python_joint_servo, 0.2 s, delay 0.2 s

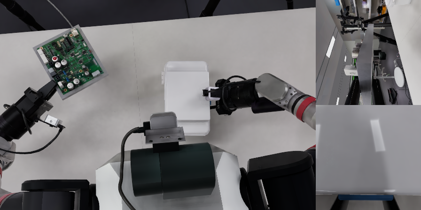R joints -31 -58 56 -80 61 -35 -12, 261 -189 60, 7 66 -74, 100 -10 0, 48. L joints -13 48 -21 -54 172 73 -41, 329 311 211, 64 -77 -1, 0 1 -100, 16. Camera 85 14 1212, 15 -1 -99, -10 -100 0
right.servo_j([-0.542, -1.021, 0.971, -1.394, 1.071, -0.611, -0.210])
right.gripper.move(0.048)
left.servo_j([-0.228, 0.845, -0.366, -0.939, 2.994, 1.277, -0.723])
left.gripper.move(0.016)

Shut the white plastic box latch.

right.servo_j([-0.492, -0.946, 0.871, -1.277, 0.968, -0.710, -0.388])
right.gripper.move(0.037)
left.gripper.move(0.000)
